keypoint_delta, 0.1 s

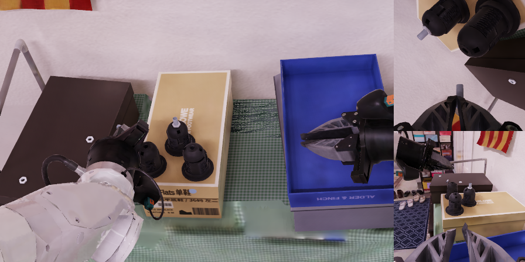R 65 744 551, -90 34 27, 29 1 96, 15. L -232 750 615, -4 40 91, -72 62 -30, 7. Camera 957, -11 78 62, 99 14 0

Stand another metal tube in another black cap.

R500500500499500496501500504 L503508494506488505501500498
